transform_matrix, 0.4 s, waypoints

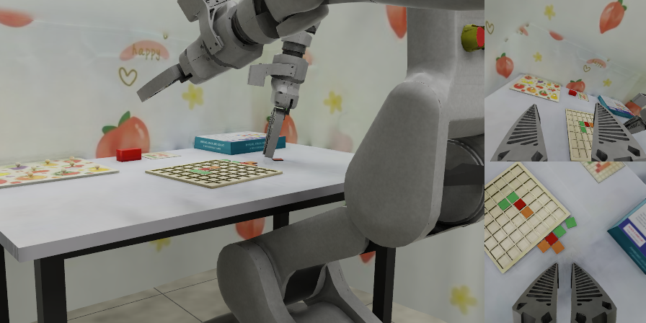R 537 -131 29, 12 18 -98, 84 -55 0, 28. L 369 240 207, 94 -4 -34, 8 -94 34, 119. Camera -440 707 230, 78 -60 -18, -61 -79 1
right matrix: 0.536 0.837 0.116 0.537 0.816 -0.548 0.183 -0.131 0.216 -0.003 -0.976 0.029; gripper: 0.028
left matrix: 0.333 0.083 0.939 0.369 0.350 -0.936 -0.042 0.240 0.876 0.342 -0.341 0.207; gripper: 0.119

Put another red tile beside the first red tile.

right matrix: 0.445 0.890 0.099 0.546 0.869 -0.456 0.193 -0.164 0.217 0.000 -0.976 0.028; gripper: 0.029
